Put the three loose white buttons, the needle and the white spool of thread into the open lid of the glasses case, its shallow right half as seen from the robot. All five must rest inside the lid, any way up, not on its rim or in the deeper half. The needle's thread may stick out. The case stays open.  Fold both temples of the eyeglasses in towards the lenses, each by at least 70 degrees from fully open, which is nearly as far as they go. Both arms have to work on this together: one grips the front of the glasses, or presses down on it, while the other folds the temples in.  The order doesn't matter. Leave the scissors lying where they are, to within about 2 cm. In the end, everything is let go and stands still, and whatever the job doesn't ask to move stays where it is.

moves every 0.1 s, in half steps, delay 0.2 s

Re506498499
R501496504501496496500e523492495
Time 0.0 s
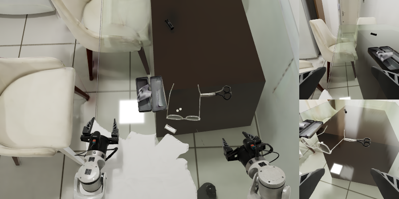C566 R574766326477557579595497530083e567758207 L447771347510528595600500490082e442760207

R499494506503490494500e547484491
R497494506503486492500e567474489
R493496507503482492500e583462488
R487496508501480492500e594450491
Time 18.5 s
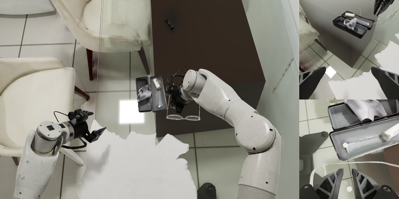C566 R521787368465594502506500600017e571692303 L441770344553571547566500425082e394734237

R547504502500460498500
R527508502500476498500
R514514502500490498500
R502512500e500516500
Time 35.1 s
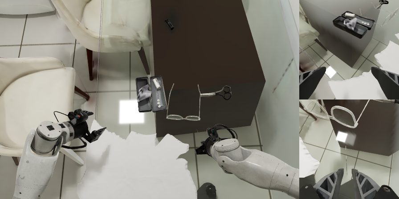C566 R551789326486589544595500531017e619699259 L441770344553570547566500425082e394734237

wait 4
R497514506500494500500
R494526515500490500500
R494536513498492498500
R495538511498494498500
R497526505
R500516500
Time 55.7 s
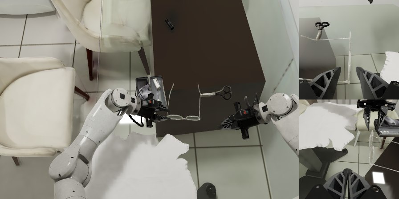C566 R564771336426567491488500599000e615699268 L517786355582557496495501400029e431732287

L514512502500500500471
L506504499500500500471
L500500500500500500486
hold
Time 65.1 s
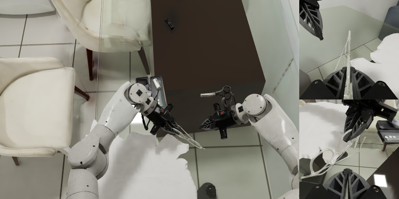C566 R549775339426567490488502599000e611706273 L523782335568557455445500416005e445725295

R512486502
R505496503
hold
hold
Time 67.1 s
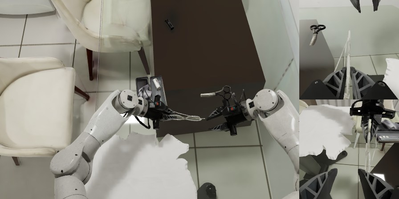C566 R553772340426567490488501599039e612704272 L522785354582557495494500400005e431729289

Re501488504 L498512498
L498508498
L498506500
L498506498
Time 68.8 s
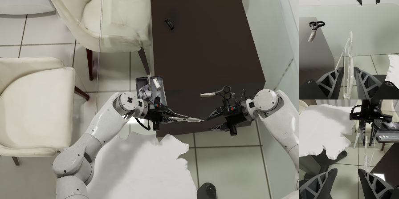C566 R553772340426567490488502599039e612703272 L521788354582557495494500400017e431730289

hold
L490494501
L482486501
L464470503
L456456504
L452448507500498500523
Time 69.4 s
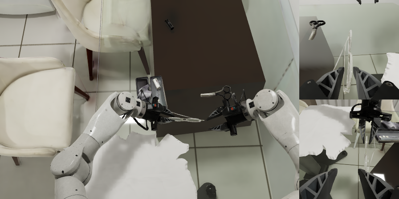C566 R553772340426567490488502599039e612703272 L517787353582557495494500400017e428729288

L456442504500500500523
L470452502502502500512
L480466503
L492484499
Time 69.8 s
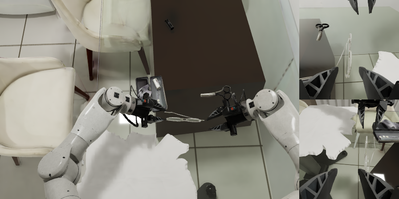C566 R553772340426567490488502599039e612703272 L508777355582558496495500400039e421726287

L498490502
L502494500
L502494500
L500496502
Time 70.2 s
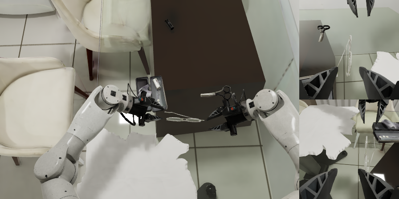C566 R553772340426567490488502599039e612703272 L507776354582558495494500400039e420725287

L500496502
hold
hold
hold
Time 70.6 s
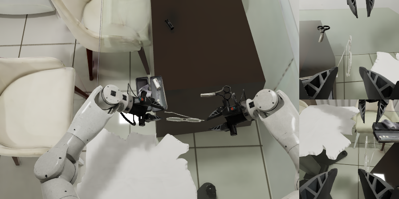C566 R553772340426567490488502599039e612703272 L507775354582558495494500400039e420725287

hold
hold
hold
hold
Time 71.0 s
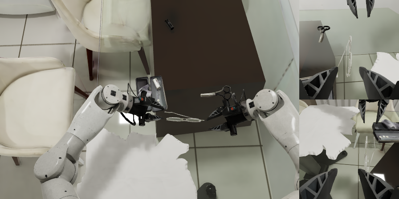C566 R553772340426567490488502599039e612703272 L507775354582558495494500400039e420725287

hold
hold
hold
hold
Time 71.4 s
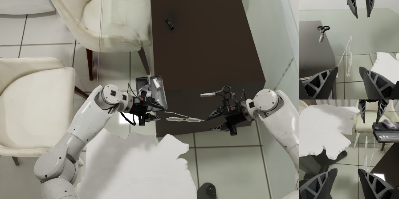C566 R553772340426567490488502599039e612703272 L507775354582558495494500400039e420725287

done
